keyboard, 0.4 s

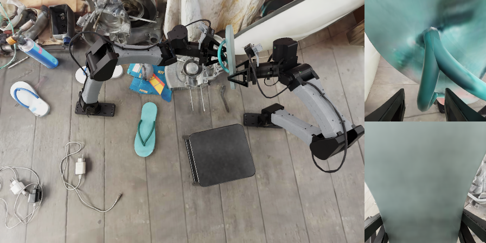R 205 650 321, -91 40 8, 33 60 73, 78. L 164 628 396, 98 -6 -19, -20 -27 -94, 48. Camera 890, 0 98 19, 100 0 0

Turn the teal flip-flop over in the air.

R> r1 x40 L> x41
